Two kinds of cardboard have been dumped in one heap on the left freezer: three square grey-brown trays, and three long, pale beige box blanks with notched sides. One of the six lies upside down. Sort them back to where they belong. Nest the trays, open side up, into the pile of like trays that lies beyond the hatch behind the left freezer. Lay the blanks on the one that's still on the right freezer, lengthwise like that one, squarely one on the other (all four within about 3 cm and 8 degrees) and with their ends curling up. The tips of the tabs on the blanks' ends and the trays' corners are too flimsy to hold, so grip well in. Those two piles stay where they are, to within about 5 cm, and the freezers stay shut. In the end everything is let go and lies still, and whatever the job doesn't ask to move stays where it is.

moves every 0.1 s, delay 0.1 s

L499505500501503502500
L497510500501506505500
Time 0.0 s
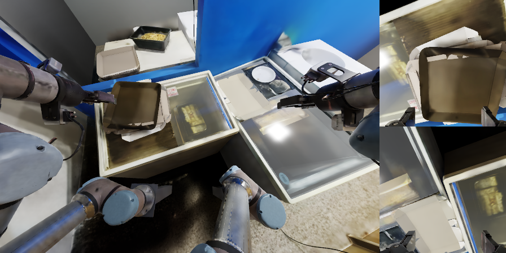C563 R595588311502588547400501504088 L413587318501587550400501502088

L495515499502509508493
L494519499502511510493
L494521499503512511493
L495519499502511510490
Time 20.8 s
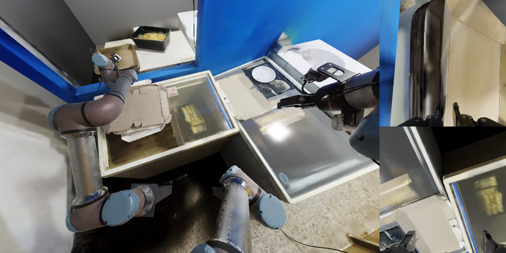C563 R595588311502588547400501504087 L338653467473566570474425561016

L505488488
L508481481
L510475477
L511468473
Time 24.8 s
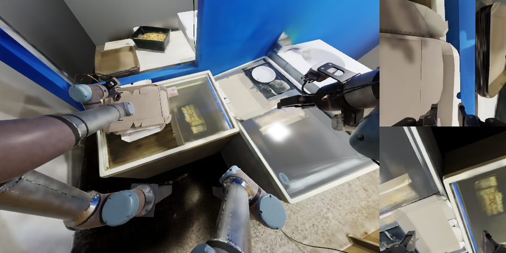C563 R595588311502588547400501504087 L374643390498566575485425565030

L538524408502510498500
L540523403502511498500
L540523399502510498500
L543523392502511497500
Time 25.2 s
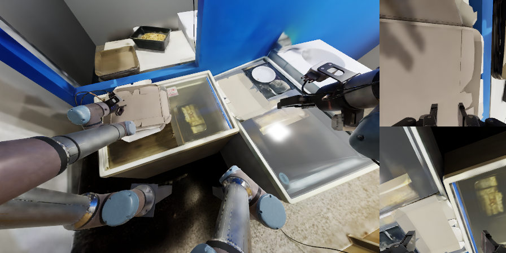C563 R595588311502588547400501504087 L384649366506564576490424565030

L543522388502511497500
L541520391502511497500
L538518400502510498500
L532515412502508498500
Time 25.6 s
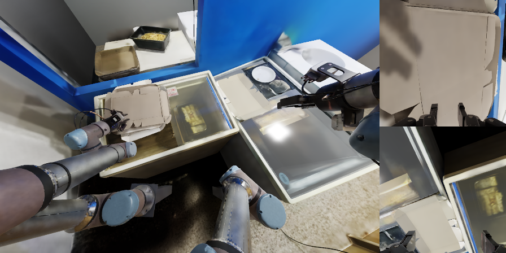C563 R595588311502588547400501504087 L393655341515563576494423564030

L526512429501507498500
L519508448501505499500
L512505466501503499500
L507503480
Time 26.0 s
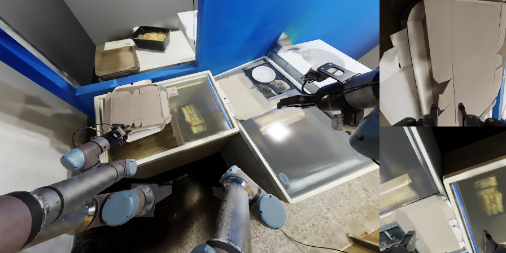C563 R595588311502588547400501504087 L400657322520562576497423563030

L503502489
L501501495
L501501497
hold
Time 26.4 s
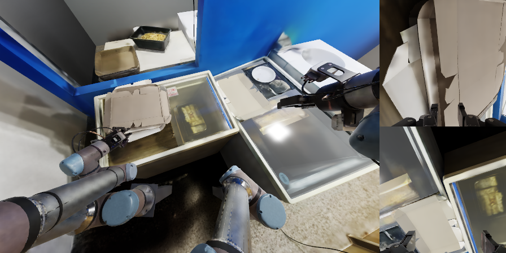C563 R595588311502588547400501504087 L401658319521561576497422563030

hold
hold
R500500504
R499498514502499502500
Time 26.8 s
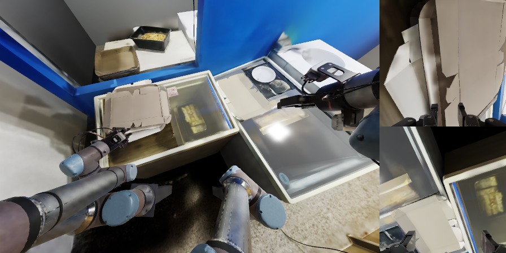C563 R595588311502588547400501504087 L401658318521561576497422563030

R498497530504499505500
R495495551506498508500
R490494573509497512500
R482496594510496516500
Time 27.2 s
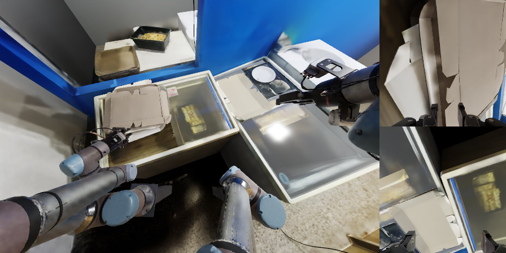C563 R595588317499587550400497503087 L401658318521561576497422563030

R470500613511494520500
R455507627511493524500
R460507602509494519500
R445515608508493522500
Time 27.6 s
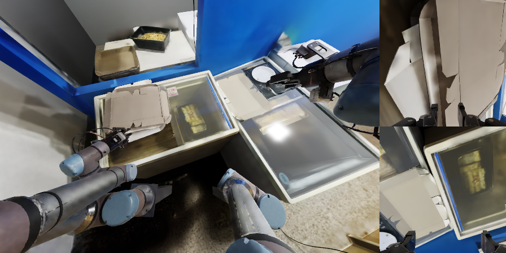C563 R589587342484581557402482498087 L401658319521561576497422563030

R428524612507491525500
R438521589505492520500
R418532596504490524500
R396544596502488527500
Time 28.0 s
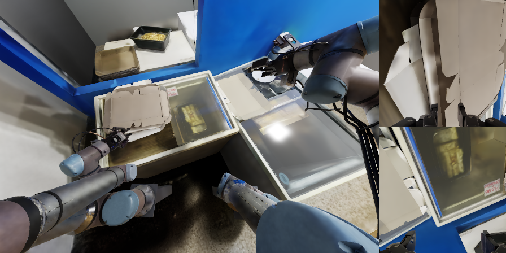C563 R576592368466572560407465490087 L401658319521561576497422563030

R412538576501490522500
R390550575498488526500
R416539551498491519500
R393552550496488523500
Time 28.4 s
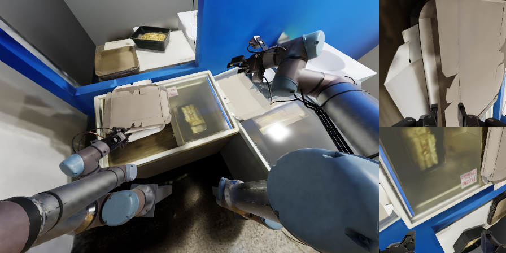C563 R551603390445562556419445481087 L401658319521561576497422563030

R371566543494485525500
R392556532495487521500
R373569522492485523500
R406553511494488517500
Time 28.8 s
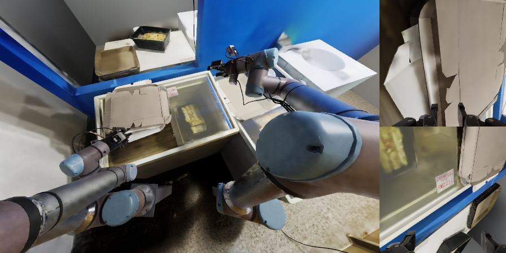C563 R528615400431553549431432476087 L401658319521561576497422563030

R389565501491486519500
R377575488489484520500
R399562487491487516500
R391570475489485517500
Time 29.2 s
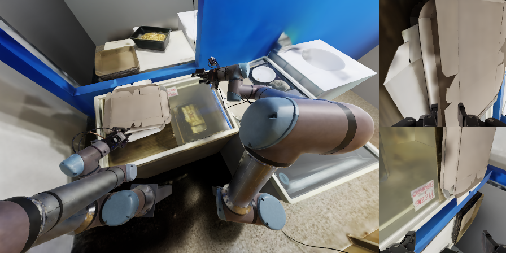C563 R502630402418544537446420474087 L401658319521561576497422563030

R393572465488484516500
R416558469491487512500
R418559462490487512500
R426556459491488510500
